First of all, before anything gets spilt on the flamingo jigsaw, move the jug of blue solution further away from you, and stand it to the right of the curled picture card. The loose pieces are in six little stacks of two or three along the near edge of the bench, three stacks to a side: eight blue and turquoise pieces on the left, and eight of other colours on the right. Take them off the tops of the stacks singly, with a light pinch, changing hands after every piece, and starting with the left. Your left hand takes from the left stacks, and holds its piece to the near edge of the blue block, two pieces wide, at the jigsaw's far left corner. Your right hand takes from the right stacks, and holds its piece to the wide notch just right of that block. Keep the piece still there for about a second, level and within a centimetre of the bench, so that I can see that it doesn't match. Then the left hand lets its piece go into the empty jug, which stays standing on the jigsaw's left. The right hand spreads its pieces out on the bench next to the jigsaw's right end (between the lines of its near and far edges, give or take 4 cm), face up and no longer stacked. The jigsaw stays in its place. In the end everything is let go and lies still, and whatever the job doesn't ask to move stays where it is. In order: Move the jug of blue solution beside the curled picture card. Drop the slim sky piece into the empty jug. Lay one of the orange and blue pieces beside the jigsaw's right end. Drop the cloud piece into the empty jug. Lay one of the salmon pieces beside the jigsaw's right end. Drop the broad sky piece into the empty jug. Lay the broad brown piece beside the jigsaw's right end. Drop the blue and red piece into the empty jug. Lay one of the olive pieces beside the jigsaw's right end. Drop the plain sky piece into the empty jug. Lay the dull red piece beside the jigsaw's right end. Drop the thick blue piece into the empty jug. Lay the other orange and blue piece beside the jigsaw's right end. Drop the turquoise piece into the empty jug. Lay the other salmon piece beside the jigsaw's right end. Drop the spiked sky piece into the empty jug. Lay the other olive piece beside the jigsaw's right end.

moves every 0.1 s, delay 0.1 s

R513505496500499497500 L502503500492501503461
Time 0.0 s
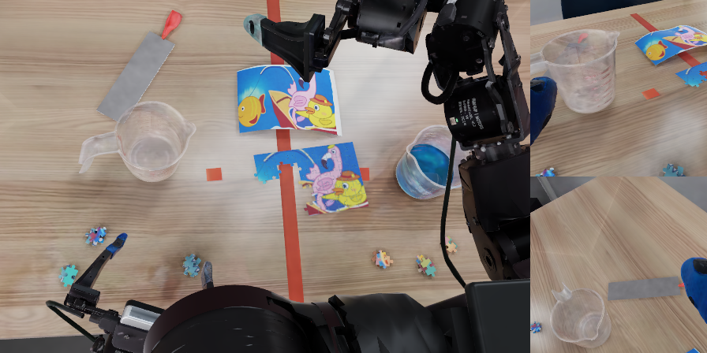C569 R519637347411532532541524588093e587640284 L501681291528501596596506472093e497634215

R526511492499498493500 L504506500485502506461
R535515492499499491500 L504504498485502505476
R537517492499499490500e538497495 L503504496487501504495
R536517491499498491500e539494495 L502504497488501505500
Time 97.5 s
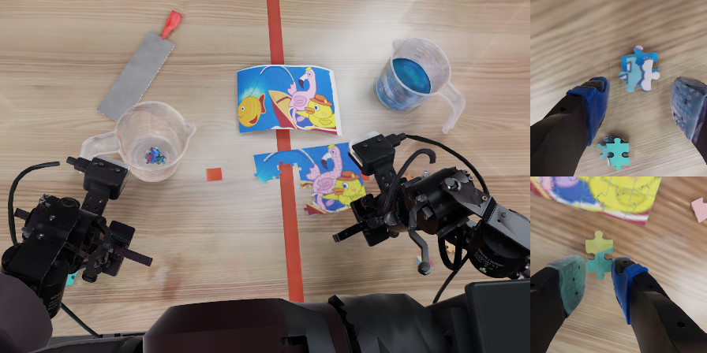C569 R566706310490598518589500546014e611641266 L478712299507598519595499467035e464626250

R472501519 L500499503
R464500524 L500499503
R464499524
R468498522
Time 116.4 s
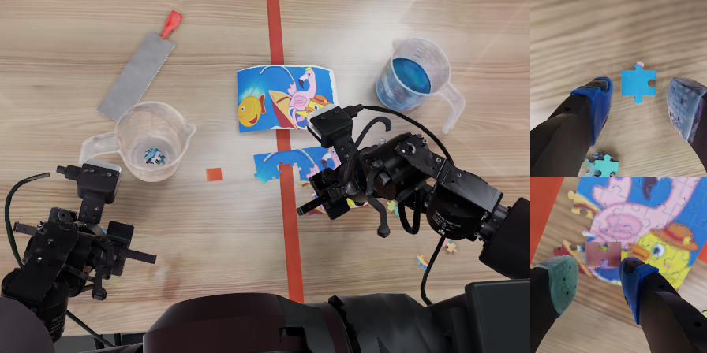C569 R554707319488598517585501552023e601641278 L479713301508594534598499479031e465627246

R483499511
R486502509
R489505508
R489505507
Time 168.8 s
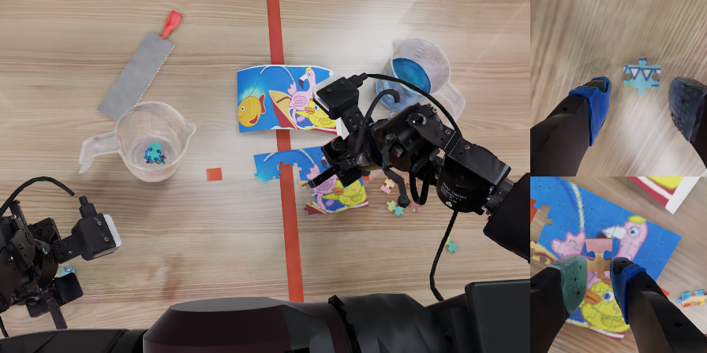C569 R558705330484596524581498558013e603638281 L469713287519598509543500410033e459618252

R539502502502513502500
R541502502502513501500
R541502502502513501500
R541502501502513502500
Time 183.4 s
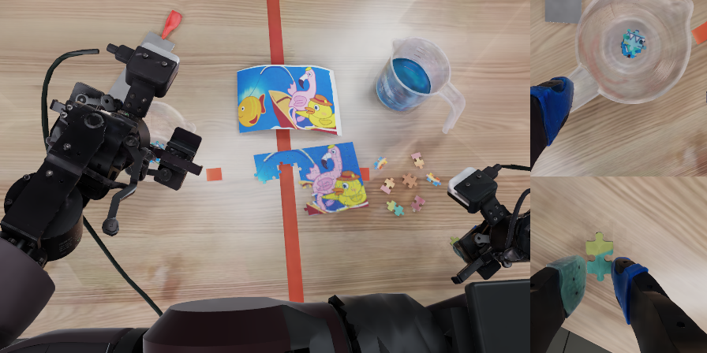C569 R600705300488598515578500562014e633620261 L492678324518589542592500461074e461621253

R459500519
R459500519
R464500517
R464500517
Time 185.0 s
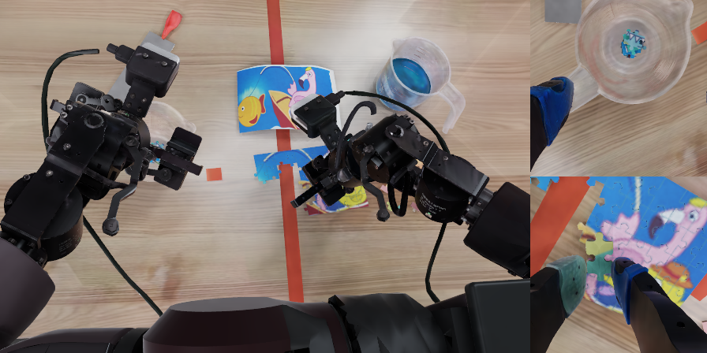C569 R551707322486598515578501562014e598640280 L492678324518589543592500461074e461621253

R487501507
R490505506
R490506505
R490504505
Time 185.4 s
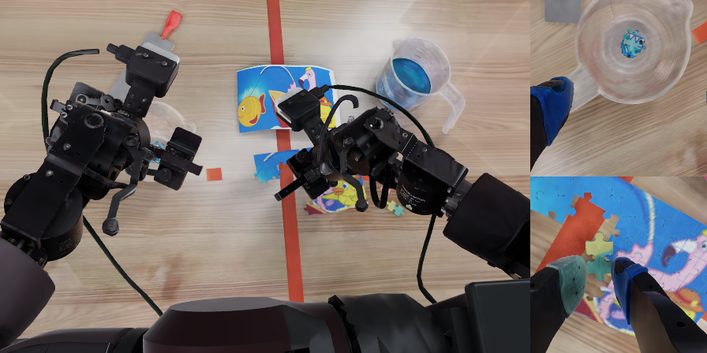C569 R547708324486598515579501562014e593640282 L492678324518589543592500461074e461621253

R492502505
R494503504
R496505503
R496507502
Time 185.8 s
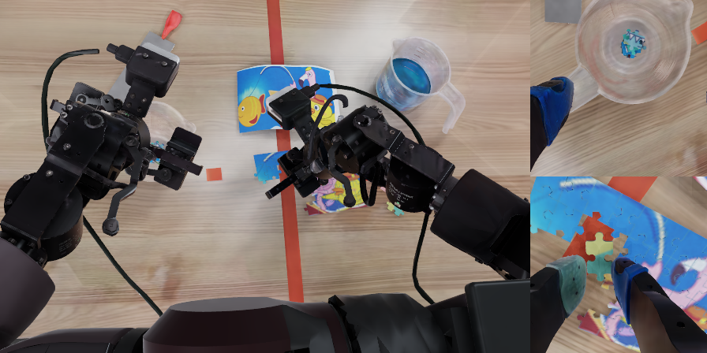C569 R544710325486598515579501562014e589640283 L492678324518589543592500461074e461621253

R497504502
R497501502
R498499503
R499499502
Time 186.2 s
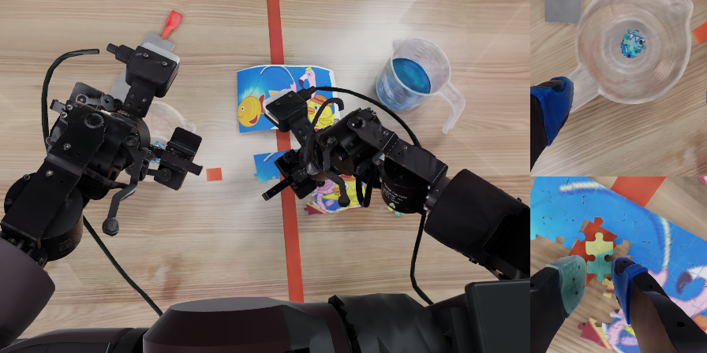C569 R543712325486598515579501562014e588640283 L492678324518589543592500461074e461621253

R499499502
R499499502
R499499502
hold
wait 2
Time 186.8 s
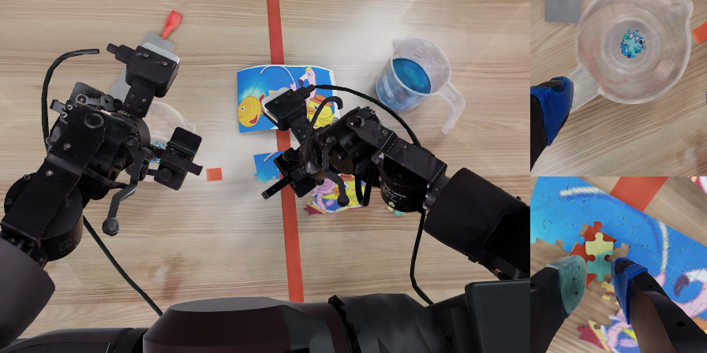C569 R543712326486598516578501562014e588640284 L492678324518589543592500461074e461621253

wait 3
R506491499
R512483498500498500500
R525486497500496500500
R537493495500495500500
R533500494499497499500
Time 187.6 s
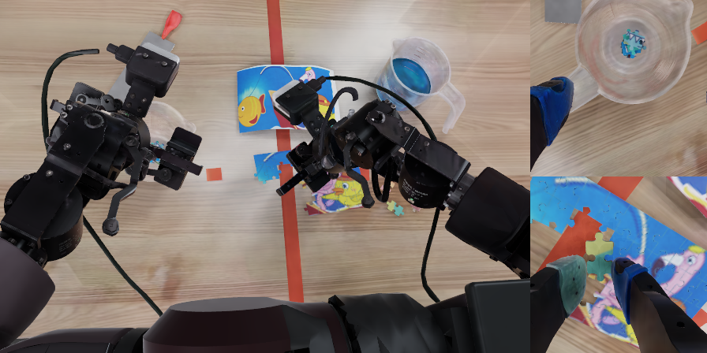C569 R548706326485597517574500567014e594639283 L492678324518589543592500461074e461621253

R534502494499497498500
R535501493499495500500
R542501493499494500500
R545502493500495498500
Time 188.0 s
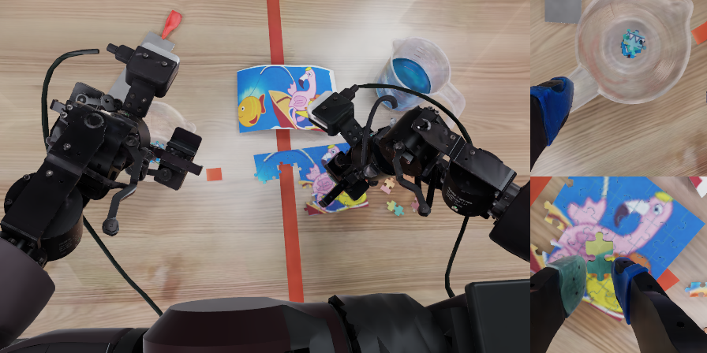C569 R560706324483597515568500573014e605637280 L492678324518589543592500461074e461621253

R544501492500495498500
R543501492499495499500
R532501495499497499500
R532501495500497499500
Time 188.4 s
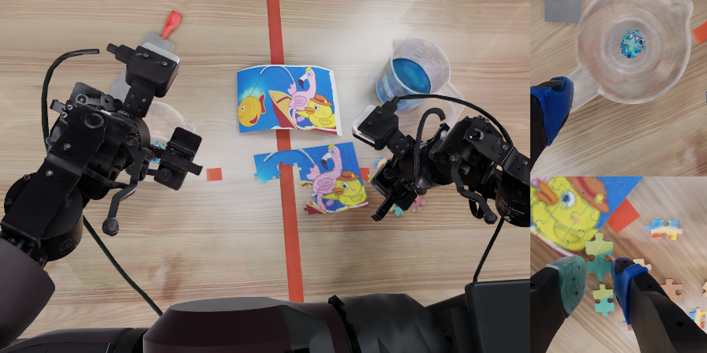C569 R575706321484598514562499578014e616633277 L492678324518589543592500461074e461621253

R532500493500495501500
R541501492499495499500
R544501493499497498500
R543502493500499498500
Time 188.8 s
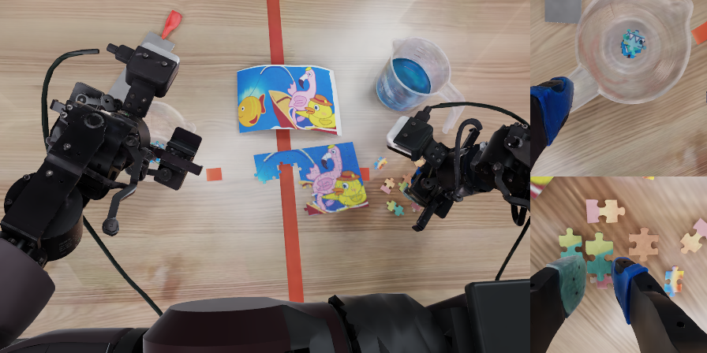C569 R584706319481597513556500583014e622629274 L492678324518589543592500461074e461621253

R532502495
R524509495
R518515497
R514516495
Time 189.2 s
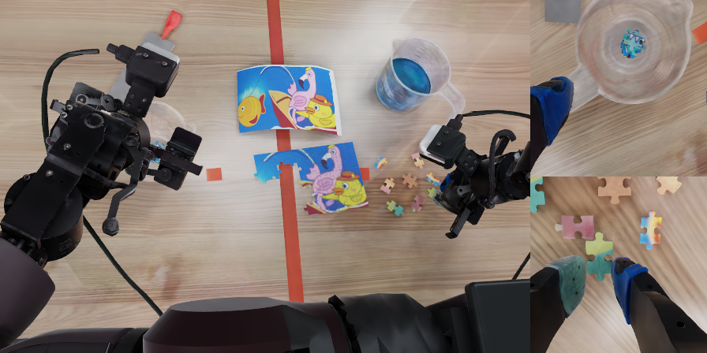C569 R597708318481597513555499583014e627626272 L492678324518589543592500461074e461621253

R506514495
R500508496498499501514
R499503497499500500508
hold
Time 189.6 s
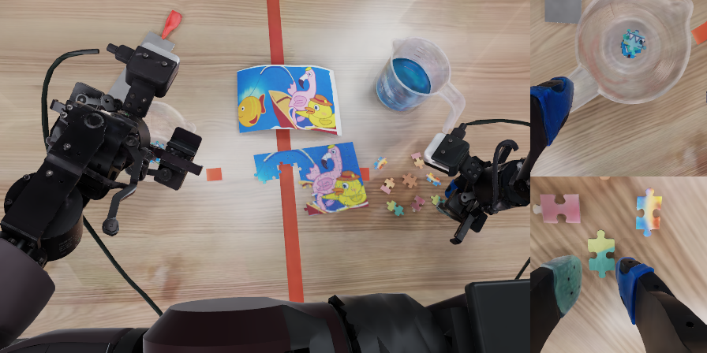C569 R599712317482598512555500583021e626627272 L492678324518589543592500461074e461621253

hold
hold
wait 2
R500489500501502501500
R499478501502504502500
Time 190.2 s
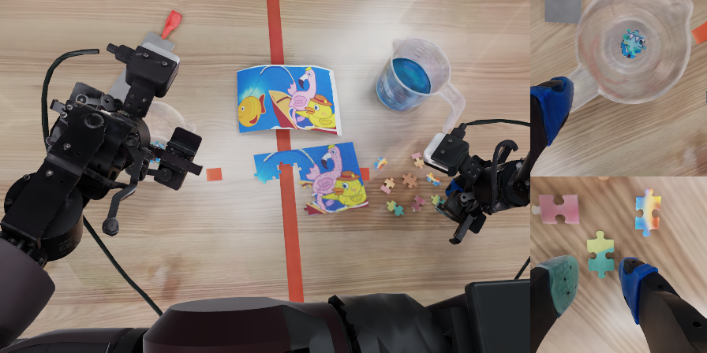C569 R599712317482598513556500583023e626626271 L492678324518589543592500461074e461621253

R497470508505510505540
R495468513507515506540
R491469515508516506538
R488470515507516507520
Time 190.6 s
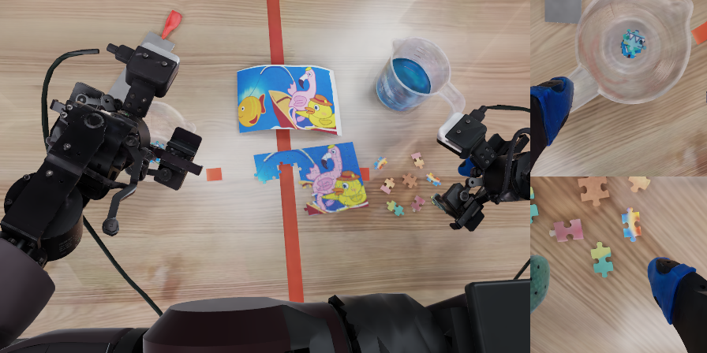C569 R596700321478595523568498573061e630622268 L492678324518589543592500461074e461621253

R486471515507516507508
R486471517508516507500
R486474515507515507500
R488476514507513506500
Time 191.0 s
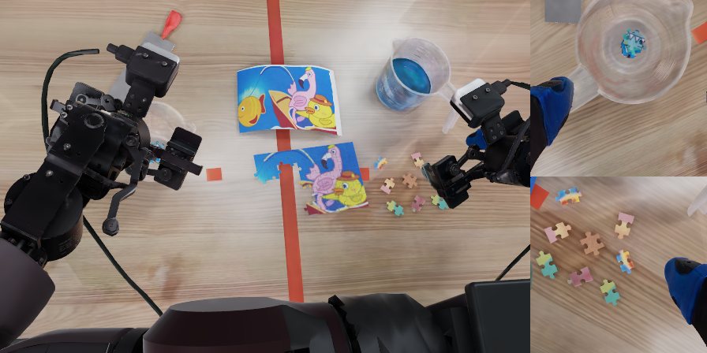C569 R591689328476589539584498555074e632621267 L492678324518589543592500461074e461621253

R493486507504507503500
R496495502
hold
hold
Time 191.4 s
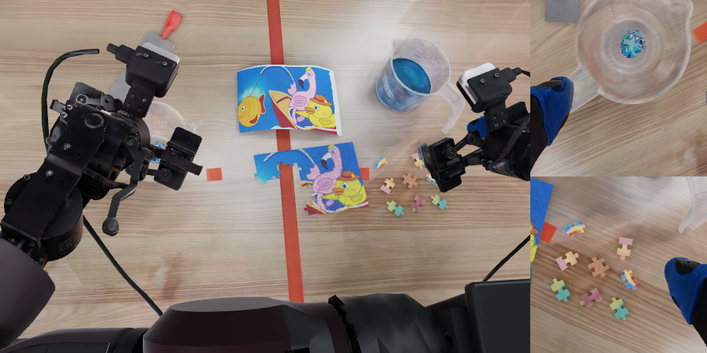C569 R588684330477586545588499547074e632621266 L492678324518589543592500461074e461621253

hold
hold
hold
hold
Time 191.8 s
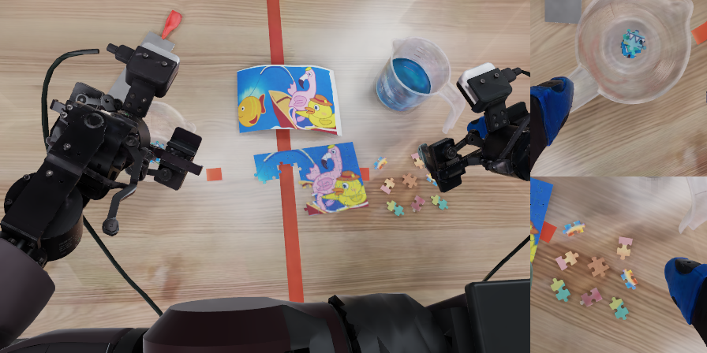C569 R589684330477586545588499547074e632621266 L492678324518589543592500461074e461621253

hold
hold
hold
hold
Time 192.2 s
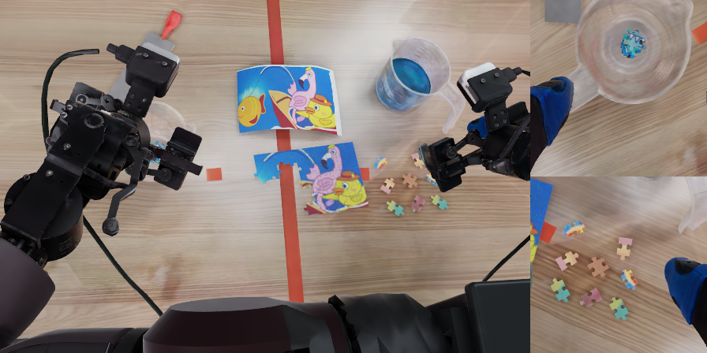C569 R589684330477586545588499547074e632621266 L492678324518589543592500461074e461621253

hold
hold
hold
hold
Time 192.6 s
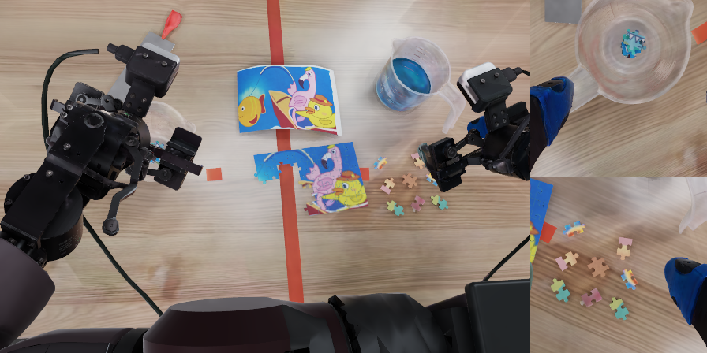C569 R588684330477586545588499547074e632621266 L492678324518589543592500461074e461621253

done
